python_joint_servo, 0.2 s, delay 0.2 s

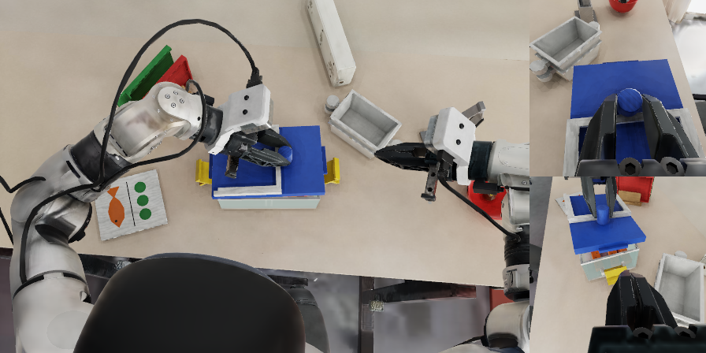R joints -46 -67 35 28 50 -5 78, 307 -153 126, 11 87 -48, 99 -13 1, 0. L joints -60 43 -42 -1 -42 40 -51, 293 -17 108, 2 -85 -53, -99 -9 10, 20. Camera 76 -27 682, 30 5 -95, 17 -99 0
right.servo_j([-0.795, -1.167, 0.619, 0.482, 0.881, -0.082, 1.361])
right.gripper.move(0.000)
left.servo_j([-1.048, 0.753, -0.726, -0.014, -0.738, 0.703, -0.882])
left.gripper.move(0.020)

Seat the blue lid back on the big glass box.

left.servo_j([-1.037, 0.747, -0.729, 0.005, -0.718, 0.661, -0.890])
left.gripper.move(0.000)
